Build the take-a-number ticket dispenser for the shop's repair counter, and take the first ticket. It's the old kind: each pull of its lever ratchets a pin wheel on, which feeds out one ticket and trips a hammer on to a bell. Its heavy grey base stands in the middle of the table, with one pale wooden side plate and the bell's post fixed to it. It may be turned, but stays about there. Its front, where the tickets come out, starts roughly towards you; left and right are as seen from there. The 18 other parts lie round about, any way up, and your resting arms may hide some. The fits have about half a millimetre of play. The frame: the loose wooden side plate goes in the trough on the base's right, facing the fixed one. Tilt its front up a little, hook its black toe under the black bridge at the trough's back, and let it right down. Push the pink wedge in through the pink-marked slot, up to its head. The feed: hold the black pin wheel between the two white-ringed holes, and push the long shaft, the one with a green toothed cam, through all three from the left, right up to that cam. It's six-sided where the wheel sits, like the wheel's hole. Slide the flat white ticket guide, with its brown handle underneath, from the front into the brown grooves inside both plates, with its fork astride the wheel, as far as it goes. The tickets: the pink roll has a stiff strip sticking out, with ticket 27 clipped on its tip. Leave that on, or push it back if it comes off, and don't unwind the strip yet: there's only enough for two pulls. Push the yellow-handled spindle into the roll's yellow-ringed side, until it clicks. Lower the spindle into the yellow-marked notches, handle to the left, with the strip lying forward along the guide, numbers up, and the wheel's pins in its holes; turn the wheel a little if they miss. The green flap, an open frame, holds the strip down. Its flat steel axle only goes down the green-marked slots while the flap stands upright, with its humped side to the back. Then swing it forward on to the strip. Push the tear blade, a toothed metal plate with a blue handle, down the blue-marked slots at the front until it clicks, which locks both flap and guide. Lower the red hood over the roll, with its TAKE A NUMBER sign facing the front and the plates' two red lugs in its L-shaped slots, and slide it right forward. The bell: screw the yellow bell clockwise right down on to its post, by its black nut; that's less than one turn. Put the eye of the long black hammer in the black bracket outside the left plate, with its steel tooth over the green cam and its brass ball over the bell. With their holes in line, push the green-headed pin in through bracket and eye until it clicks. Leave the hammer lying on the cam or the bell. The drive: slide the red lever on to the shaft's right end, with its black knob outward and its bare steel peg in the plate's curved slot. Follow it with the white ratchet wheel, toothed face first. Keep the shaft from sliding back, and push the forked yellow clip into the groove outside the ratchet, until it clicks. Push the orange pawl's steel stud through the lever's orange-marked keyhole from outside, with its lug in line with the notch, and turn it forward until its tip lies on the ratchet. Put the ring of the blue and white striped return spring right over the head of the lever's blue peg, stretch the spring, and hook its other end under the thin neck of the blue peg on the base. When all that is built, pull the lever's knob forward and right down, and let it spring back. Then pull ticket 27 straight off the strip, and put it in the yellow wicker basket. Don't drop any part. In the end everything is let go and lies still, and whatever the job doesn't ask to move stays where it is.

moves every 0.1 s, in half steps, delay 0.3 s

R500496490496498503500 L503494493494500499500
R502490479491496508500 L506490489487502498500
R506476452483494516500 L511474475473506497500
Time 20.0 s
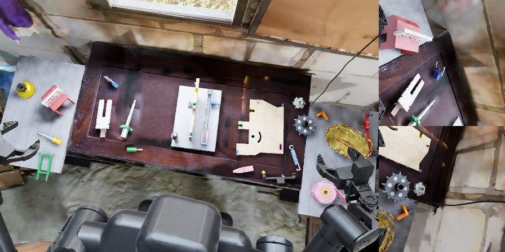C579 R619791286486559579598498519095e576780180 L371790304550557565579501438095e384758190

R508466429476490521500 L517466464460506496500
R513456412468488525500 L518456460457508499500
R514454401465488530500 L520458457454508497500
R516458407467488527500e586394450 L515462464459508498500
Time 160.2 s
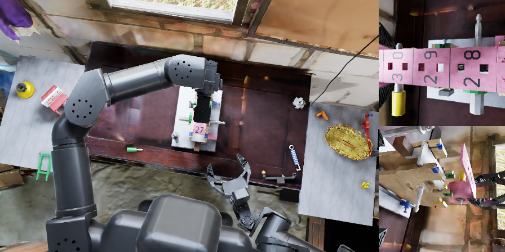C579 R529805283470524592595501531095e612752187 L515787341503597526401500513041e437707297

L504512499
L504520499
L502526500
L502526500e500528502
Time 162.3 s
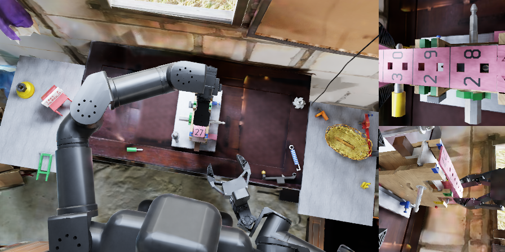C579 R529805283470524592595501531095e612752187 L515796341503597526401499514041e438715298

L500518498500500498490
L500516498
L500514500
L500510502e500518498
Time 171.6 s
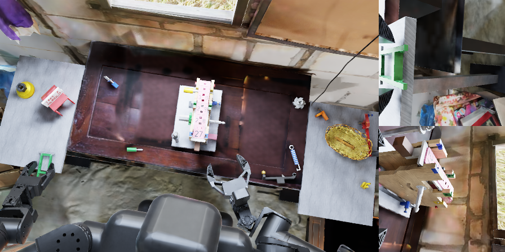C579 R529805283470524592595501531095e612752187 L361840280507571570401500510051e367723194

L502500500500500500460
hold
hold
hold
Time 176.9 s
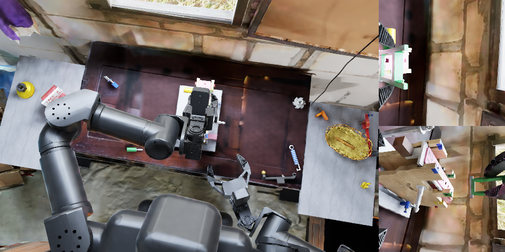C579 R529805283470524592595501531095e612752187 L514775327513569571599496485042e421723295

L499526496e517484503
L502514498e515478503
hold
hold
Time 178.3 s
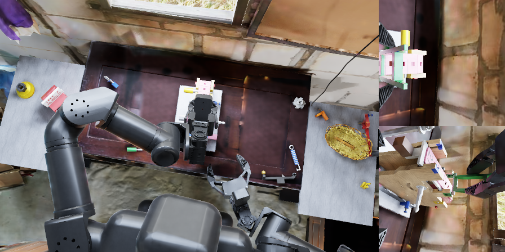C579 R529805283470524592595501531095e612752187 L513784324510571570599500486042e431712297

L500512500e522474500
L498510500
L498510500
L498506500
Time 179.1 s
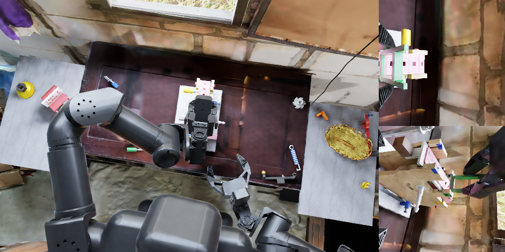C579 R529805283470524592595501531095e612752187 L514786324510570570599500486042e434708297

L496506501
L496506501
L496506501
L496506501
L496506501
L496506501
L496506501
L496506501
L496500501
L496496501
L496496501
L498496500
L498502500
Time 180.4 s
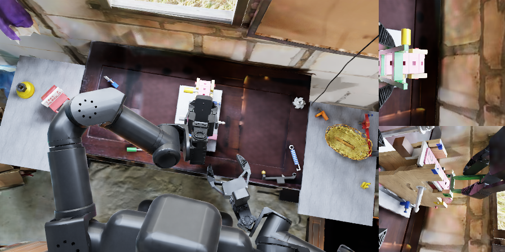C579 R529805283470524592595501531095e612752187 L514786324510570570599500486042e434707297

L498508500
L498510500e514486499
L498508500e512486500
L494506501
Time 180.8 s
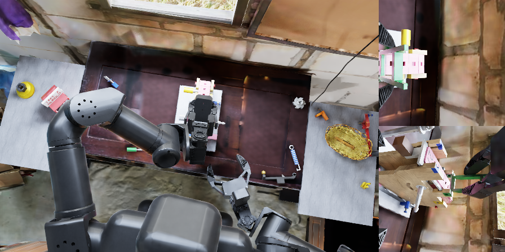C579 R529805283470524592595501531095e612752187 L514786324510570570599500485042e434706297

L494506501
L494506501
L494506501
L494506501
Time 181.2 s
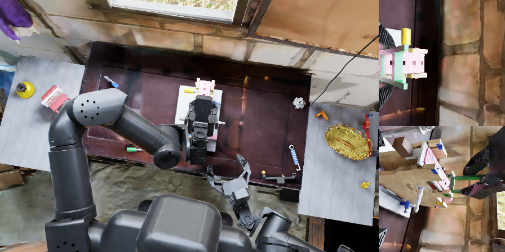C579 R529805283470524592595501531095e612752187 L514786324511570570599500485042e436705297

L494506501
L494506501
L494506501
L494506501
L494506501
L494506501
L494506501
L494500501
L494496501
L496496501
hold
L500502500
L500506500
L500508500e510492500
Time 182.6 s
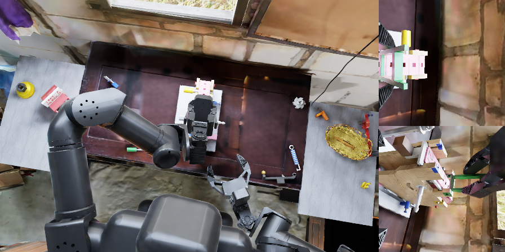C579 R529805283470524592595501531095e612752187 L513786324510571570599500486042e436704297

L500508500e510492500
L496506501
L496506499
L496506499
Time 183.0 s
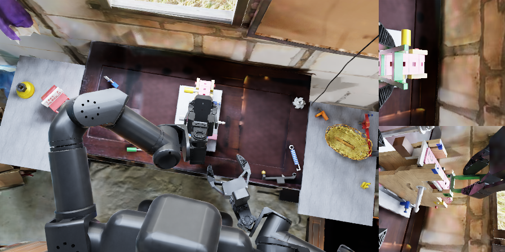C579 R529805283470524592595501531095e612752187 L514786324510570570599500486042e436704297

L496506499
L496506499
L496506499
L496506499
L496506501
L496506501
L496506499
L496506499
L496506499
L496504499499500496490
L494502499498500490490
L494500499497498486490
L496498499497498486490
L498498498498500490490
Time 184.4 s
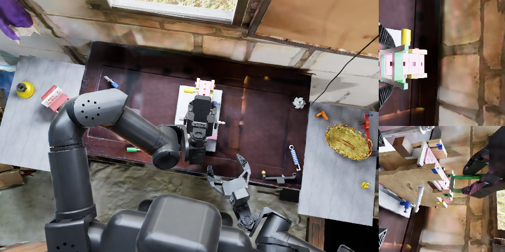C579 R529805283470524592595501531095e612752187 L513786324512570570599498485042e436703297

L496500499
L500502500500500502490e510490500
L502506500502500508490e524486499
L504506499500500512490
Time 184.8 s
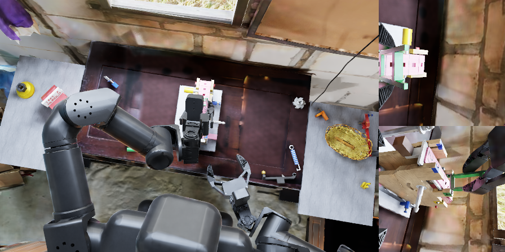C579 R529805283470524592595501531095e612752187 L512786325516570570599490486042e432704297

L504506499501500514490
L502504500502500508490
L498506500
L496506499
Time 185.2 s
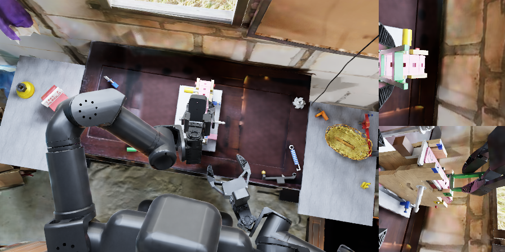C579 R529805283470524592595501531095e612752187 L513786325513570570599496486042e435703297

L496506499
L496506499
L496506499
L496506499
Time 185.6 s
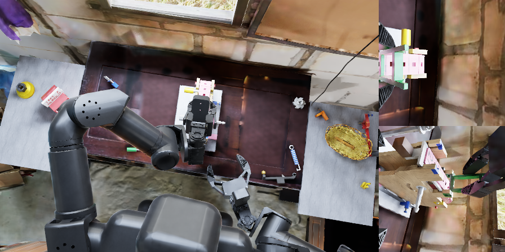C579 R529805283470524592595501531095e612752187 L513786324512570571599497486042e437702297

L496506499
L496506499
L496506499
L496506499
L496506499
L496506499
L498498500500500508490
L500492500501500514490
L502492500502500518490
L500494500504500518490
L506496499502500512490
L506500501501500506490
L506502499
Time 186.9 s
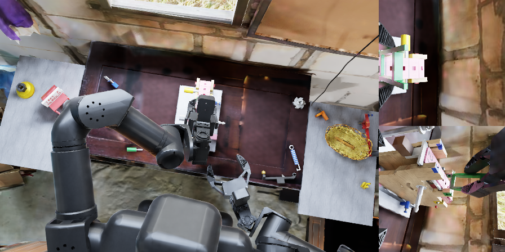C579 R529805283470524592595501531095e612752187 L512786325505570571599508486042e440700296

L504502499e512494498
L504502499e514492497
L508500498
L510498498
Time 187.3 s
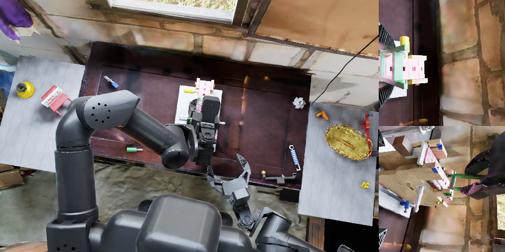C579 R529805283470524592595501531095e612752187 L513786324501570571598512486042e443699296

L512498498
L508498498501500494490
L504500499500500488490
L498504500497500484490
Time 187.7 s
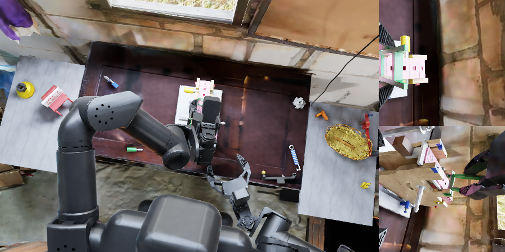C579 R529805283470524592595501531095e612752187 L513787324501570572598512487042e445698296

L496508501497500484490
L498506500498500490490
hold
hold
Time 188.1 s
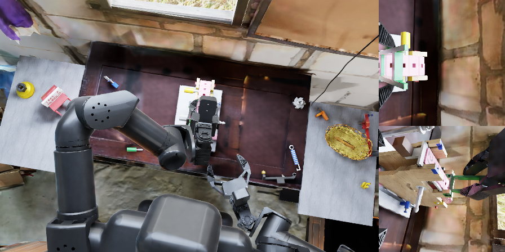C579 R529805283470524592595501531095e612752187 L514787324507570571599504486042e442699296

hold
L502502498
L500506498499500496490
L498508498
L498506498
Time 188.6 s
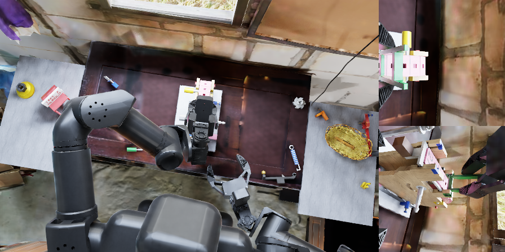C579 R529805283470524592595501531095e612752187 L513787325508570571599502487042e440701296

hold
hold
hold
L500502488498502500509
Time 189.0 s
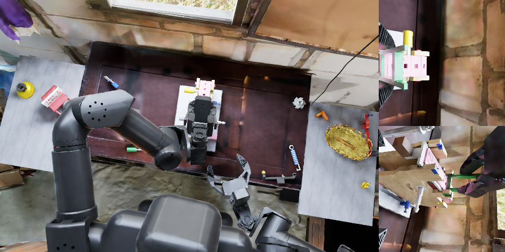C579 R529805283470524592595501531095e612752187 L513788324509570570599500487042e440701296

L498504478496502501500
L496510468488500502500
L496512470484500501500
L497514474480500502500
L497518474474500503500
L500520480470500504500
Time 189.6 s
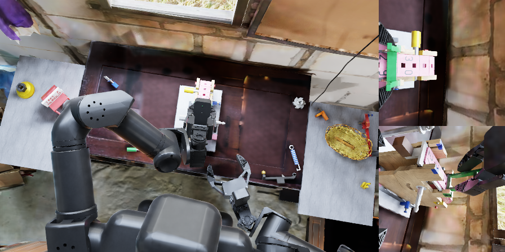C579 R529805283470524592595501531095e612752187 L513789320509574567599500486043e439702297

L499518486470500504500
L501516494470500504500
L499516496472498504500
L500508502484498501500
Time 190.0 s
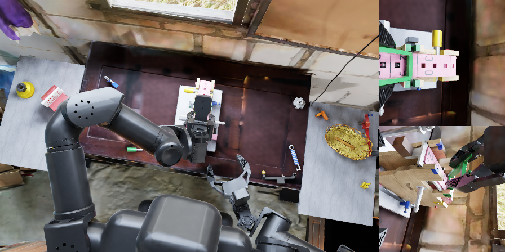C579 R529805283470524592595501531095e612752187 L512794315507587549599500486043e434702297

L501508504484498501500e484524501
L500510502482500502500e484530501
L500510502480498502500
L500510502480498502500
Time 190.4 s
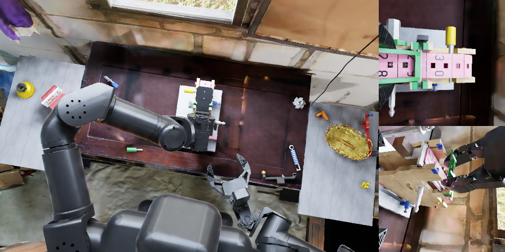C579 R529805283470524592595501531095e612752187 L512796314505593536599500485043e431703297

L501510504480498502500
L499510506480498502500e496538501
L501506506488500502500e494534501
L501504504
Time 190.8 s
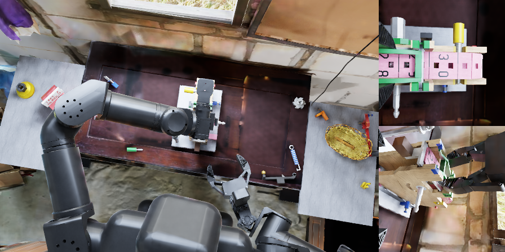C579 R529805283470524592595501531095e612752187 L512799313503597522599500486043e430708297

hold
hold
hold
L500500502500500500522
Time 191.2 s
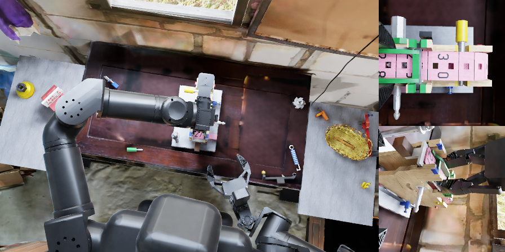C579 R529805283470524592595501531095e612752187 L512800314502599515599500486043e429712297

L500500502500500500522
L500500500500500500518
L500498500500500500507
L502498500
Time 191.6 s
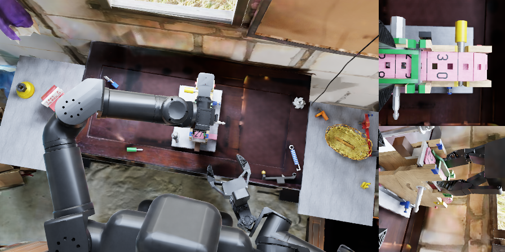C579 R529805283470524592595501531095e612752187 L512800314502599515599500486058e429712297

L502500500
L500500500
hold
hold
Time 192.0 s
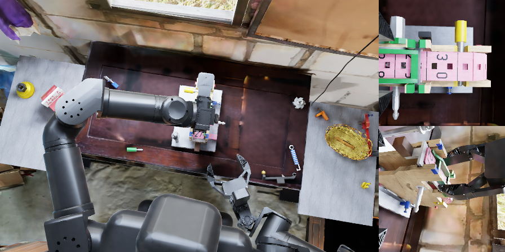C579 R529805283470524592595501531095e612752187 L512800314502599515599500486064e429712297

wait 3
L499490496500500500519
L499480496500500500519
L499464496502500500515
L500454498502500500506e485498499
L502442510506500499500e485496497
L505440524509500496500
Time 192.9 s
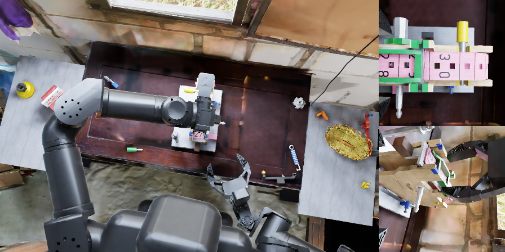C579 R529805283470524592595501531095e612752187 L512797313502599515599500486080e429711297

L512460567524500495500
L514480609534498495500
L513520605532498496500
L511546592528498496500
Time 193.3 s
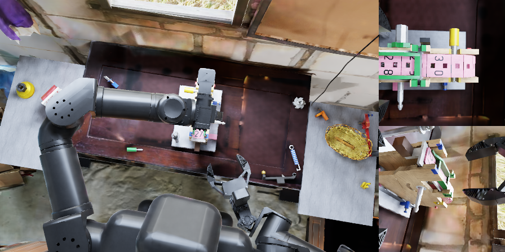C579 R529805283470524592595501531095e612752187 L512787317503598521599500486083e427710297

L507564564520500498500
L504566548514500499500
L501554535510498500500
L501546526508498500500e510542500
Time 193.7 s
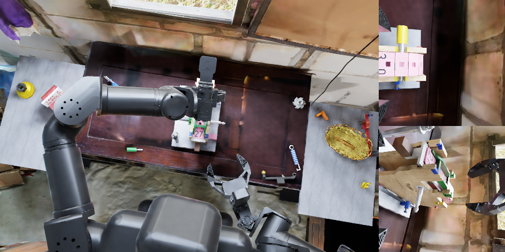C579 R529805283470524592595501531095e612752187 L515791337507590542599499486083e430711297

L503530516e504534499
L501522506502500500500
L503506505
L502504502
